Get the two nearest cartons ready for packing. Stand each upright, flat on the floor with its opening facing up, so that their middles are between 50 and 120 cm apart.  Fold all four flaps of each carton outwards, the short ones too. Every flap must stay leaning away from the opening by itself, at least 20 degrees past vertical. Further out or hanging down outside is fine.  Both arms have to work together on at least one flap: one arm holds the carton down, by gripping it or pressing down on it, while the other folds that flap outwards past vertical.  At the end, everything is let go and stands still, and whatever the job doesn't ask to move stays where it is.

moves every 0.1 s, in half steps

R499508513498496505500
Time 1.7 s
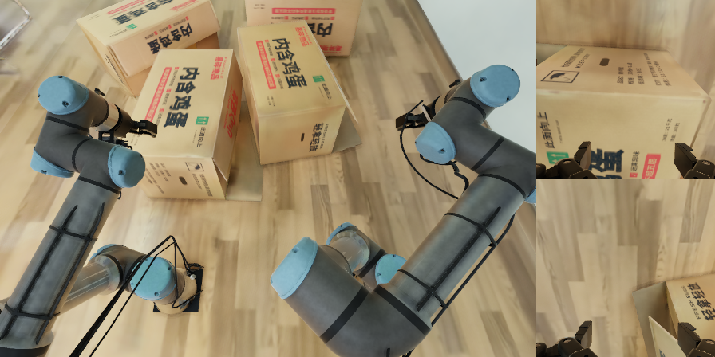C558 R605655391503588548400501503087 L400659392500589546400500500087

R498518529495494510500
R493540567486484526500
R489560602481478541500
R483584635473470559500
R480600657469464571500
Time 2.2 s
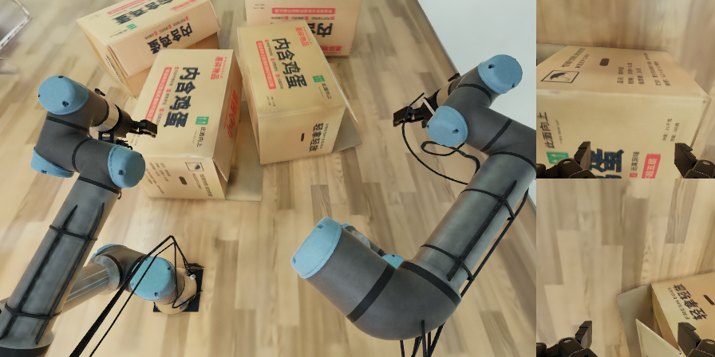C558 R604662402485590541401485495087 L400659392500589546400500500087

R476612669465462584500
R475618676464464593500
R473624679462468602500
R473626679462472608500
R474628681459480612500
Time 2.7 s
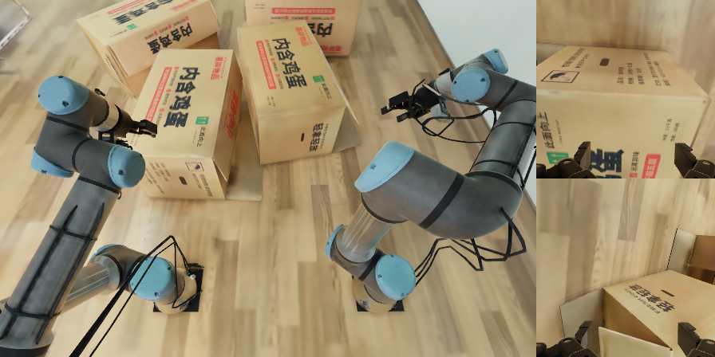C558 R601677425442579519418444486087 L400659392500589546400500500087

R475630683458488614500
R476626685456498611500
R477624688454506605500
R481616687454512594500
R482610684453516584500
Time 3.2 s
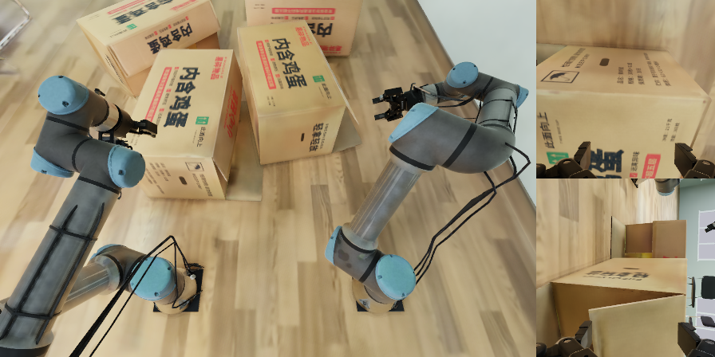C558 R597695453407537503463407500087 L400659392500589546400500500087

R487592657461516566500
R489574628468514551500
R492552586478510532500
R495532553486506518500
R496518529493502509500
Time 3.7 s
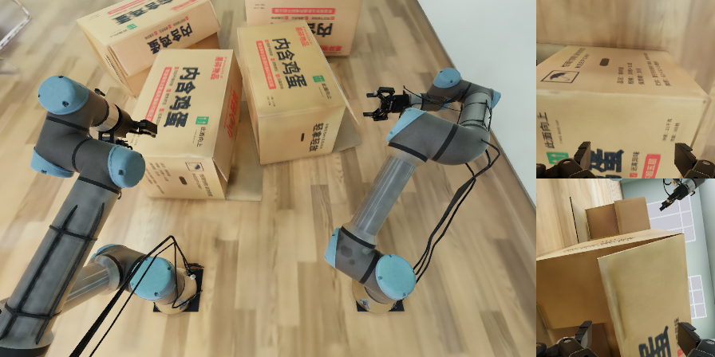C558 R595707473401509506493402519087 L400659392500589546400500500087

R497510514
R498506507
R499504503
hold
hold
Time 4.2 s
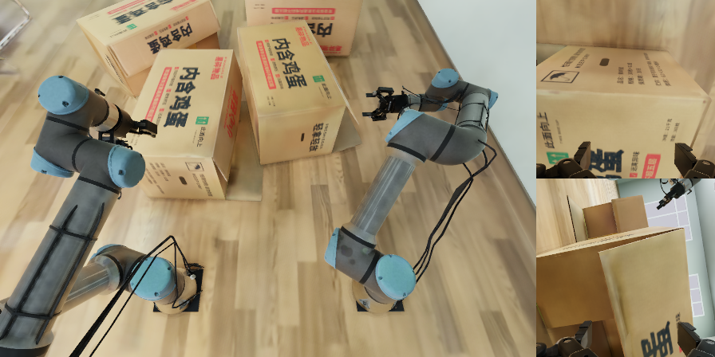C558 R595708474400507506494402520087 L400659392500589546400500500087

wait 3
R489500498
R479500495
R455502489
R436500484
R419502479
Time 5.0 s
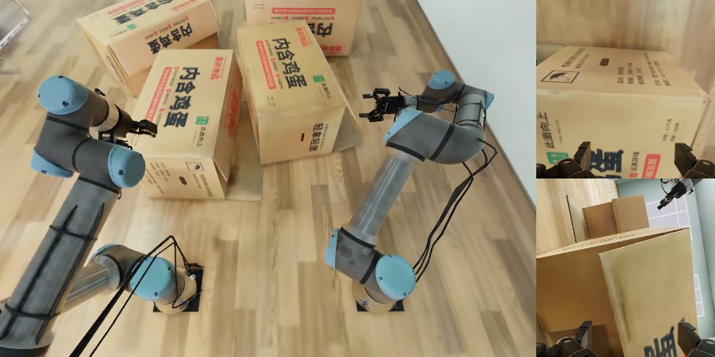C558 R592709474400507506494402520087 L400659392500589546400500500087

R408502477
R419494479
R433486482
R470464490502500495500
R500444494505500490500
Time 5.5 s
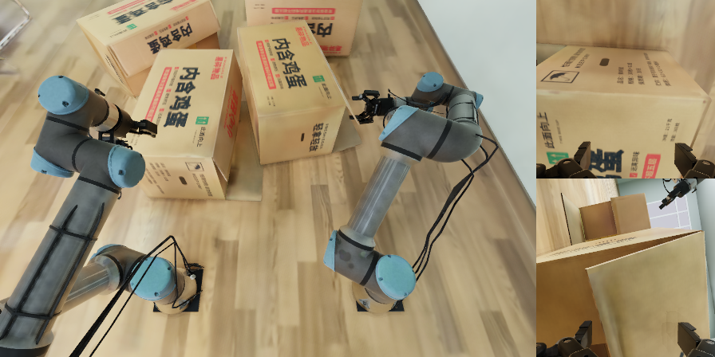C558 R580708471400508506494402520087 L400659392500589546400500500087

R534422500510498477500
R560408501516496468500
R572388503520494456494
R574374502526494450494
R558362502527494443475
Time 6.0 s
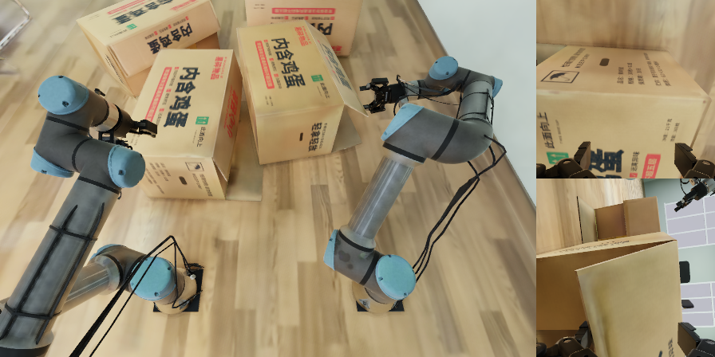C558 R587694471403524504477403512085 L400659392500589546400500500087

R543354501532492437475
R517352500534492432460
R497354497534492427462
R474364499533492428460
R461374500531492429460
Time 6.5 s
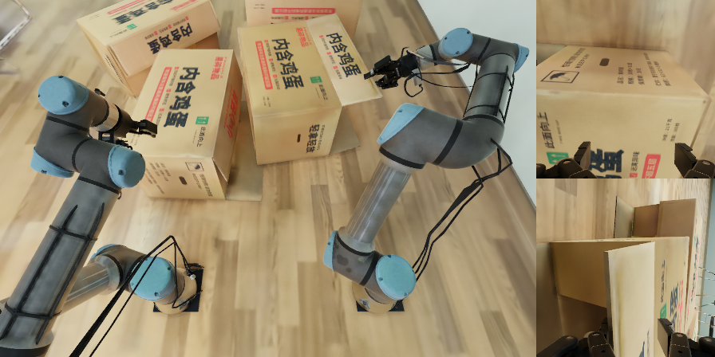C558 R590674471417555507445417495047 L400659392500589546400500500087

R460396500525494437460
R461416500520496445460
R468436499515498454465
R471452498511500462475
R480466497508502471485
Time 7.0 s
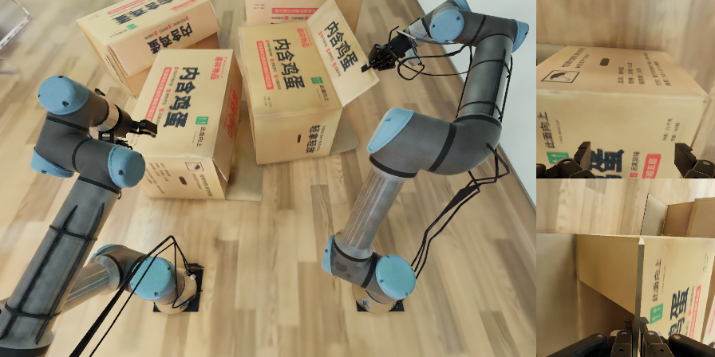C558 R584662471434575511425436486008 L400659392500589546400500500087

R486478497505502479491
R493488498504502488492
R497494499502500493492
R499496498
hold
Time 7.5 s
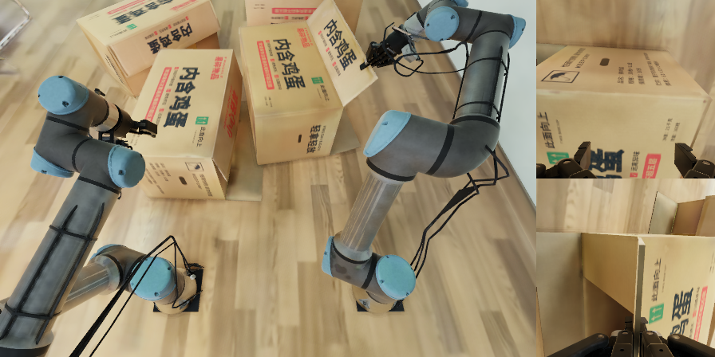C558 R583661471440579513420441485007 L400659392500589546400500500087

hold
hold
hold
hold
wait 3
R500498487500502500493
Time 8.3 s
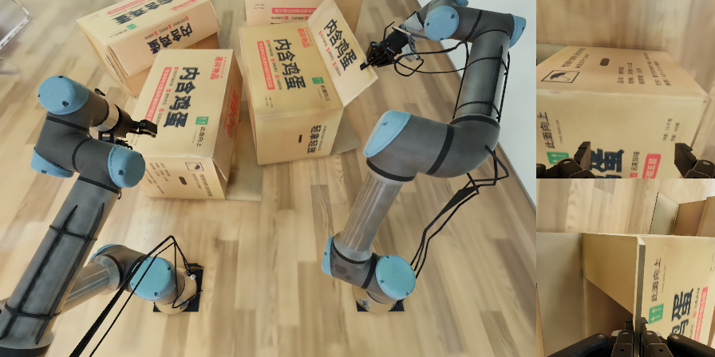C558 R583660470440579513420442485006 L400659392500589546400500500087

R498496477500506500493
R495492442500512500493
R492490411500520500494
R489492385500524500494
R484492367500526500494
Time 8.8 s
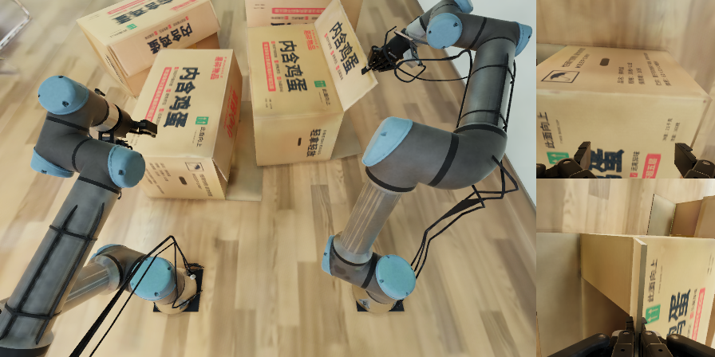C558 R582659461441579516419442490005 L400659392500589546400500500087

R481494360501528502495
R480496356501528502495
R477500355501528502495
R477500355500526500495
R476502351500526500495
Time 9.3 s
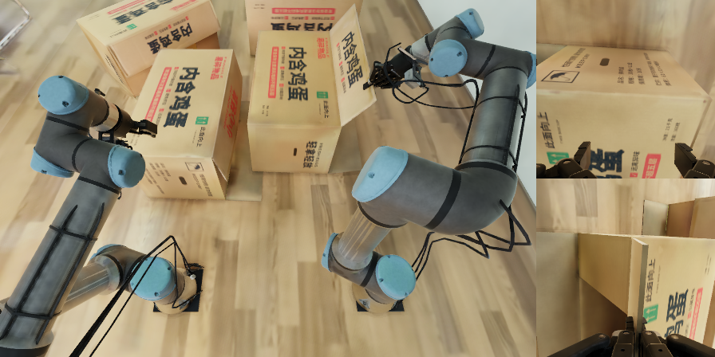C558 R579658441444579524419442501005 L400659392500589546400500500087

R475502349500526500495
R475502349500526500495
R476502351500526500495
R475502354500524500495
R475504355500524500495
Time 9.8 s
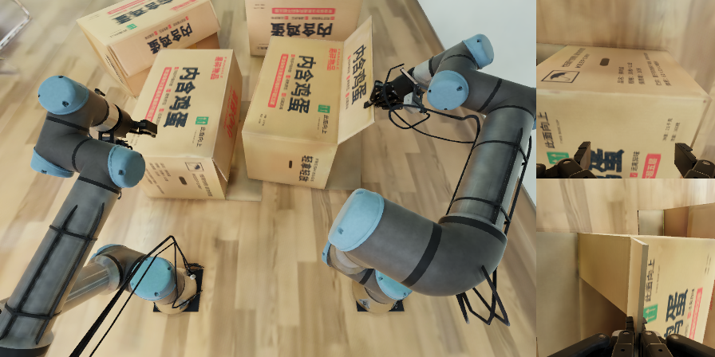C558 R576658416448579532419442512005 L400659392500589546400500500087

R473504356500522500495
R474504358500522500495
R474506358500520500495
R475508360500520500495
R479508382501516502495
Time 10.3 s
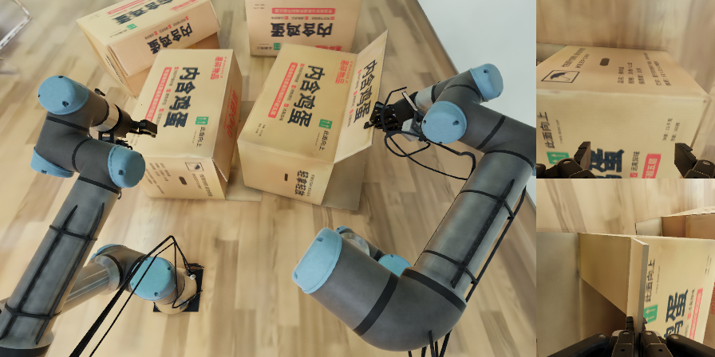C558 R572658395452579537421442521005 L400659392500589546400500500087

R482508406501514502495
R487506438501508502495
R491504465
R495504481
R496502491
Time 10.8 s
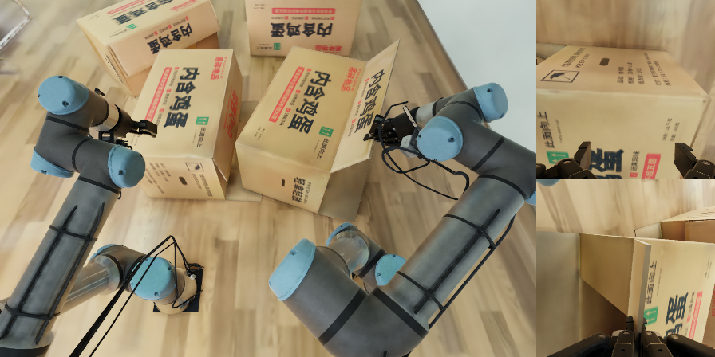C558 R570659385453579539422442524005 L400659392500589546400500500087

R499502496
hold
hold
hold
hold
R501502502500502500521
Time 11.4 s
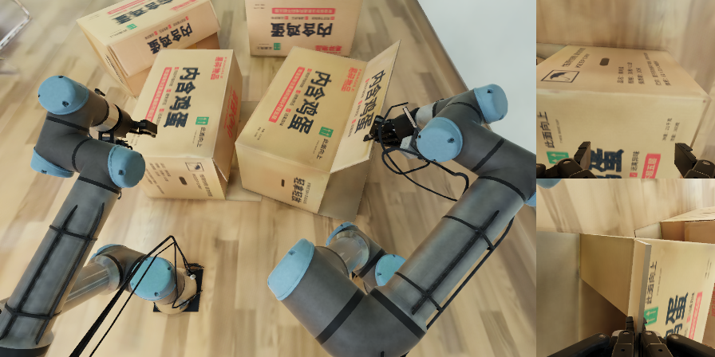C558 R570659385453579540423442524005 L400659392500589546400500500087

R501502504500504500521
R506504511500510500521
R510504515500514500521
R521502545502514499513
R531502572502514499500
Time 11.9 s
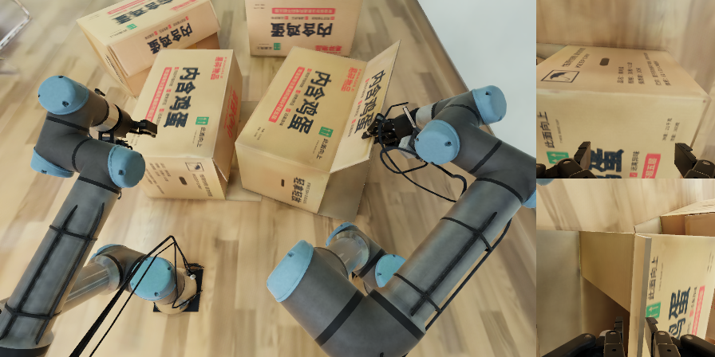C558 R571659387455579542424442528026 L400659392500589546400500500087

R545500609500510500500
R557502639500506500500
R566500663
R572500680
R572500678499500498493
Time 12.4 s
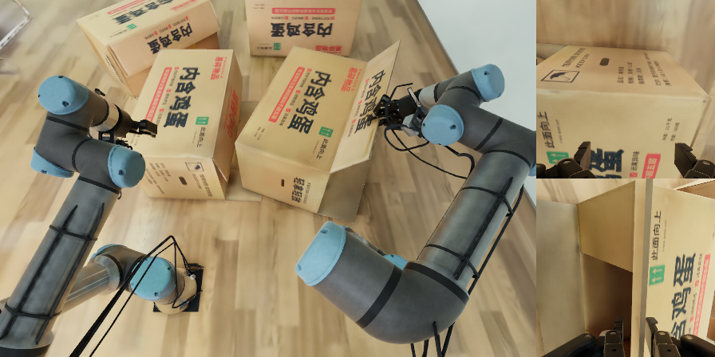C558 R580659407456579543425442531026 L400659392500589546400500500087

R567500671499500498493
R561502656500500500493
R554502644
R543502614
R533500588
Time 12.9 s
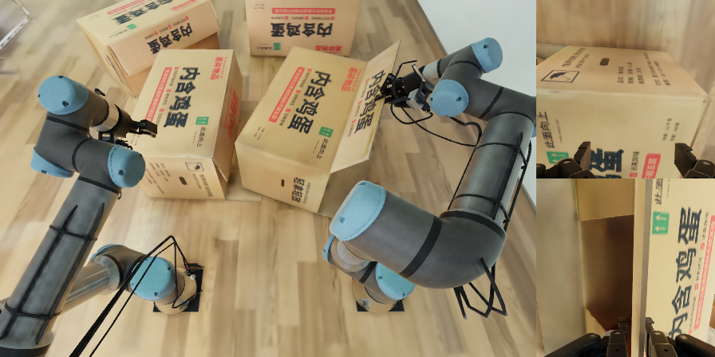C558 R589660429456579543425442531019 L400659392500589546400500500087

R522500558500500500481
R512500536502500499481
R506500521501500497481
R502500512
R501500508499500498492
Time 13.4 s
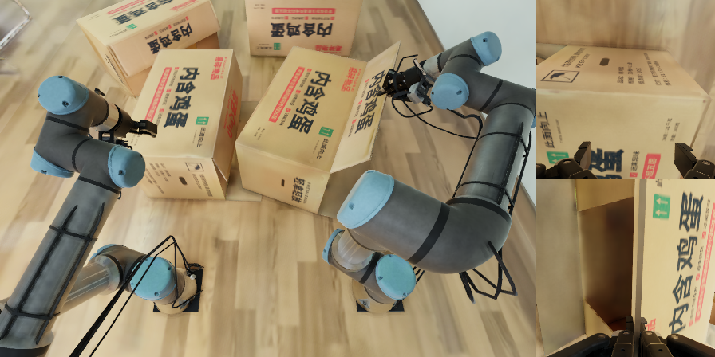C558 R591660434456579543425442530005 L400659392500589546400500500087

R502500506500500500494
R501500504500500500494
R501500502500500500494
hold
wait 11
R498480501499500496494
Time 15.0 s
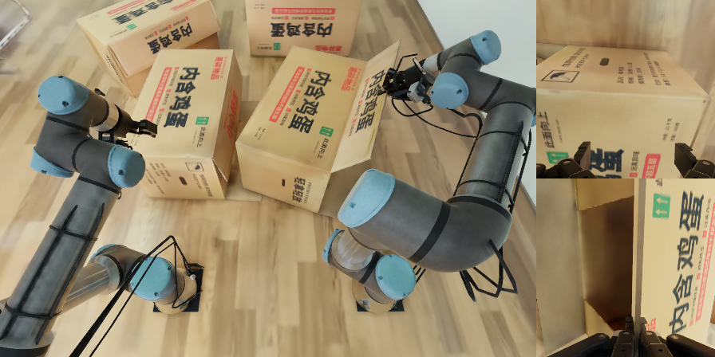C558 R591660435457579543424442530005 L400659392500589546400500500087

R497460503496500491494
R504410505492500479495 L503500501
R509366507488498468495 L504500500498500501500
R523338500485500461495 L533506503488496509500
R535324491483500455495 L560510505478492515500
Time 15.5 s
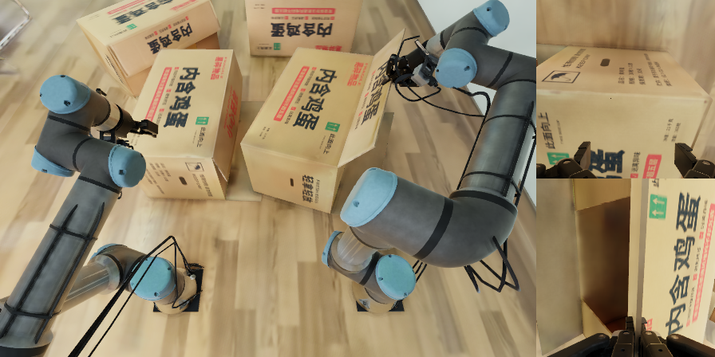C558 R592646435466586539418452533005 L401659392500590544400500500087

R551322476482500451495 L610520514459484533500
R566326465481500449495 L654526523443478547500
R576342452481500449495 L686536539434476568500
R586358444480502448495 L705544551430476582500
R588386445481500449495 L700552566435482595500
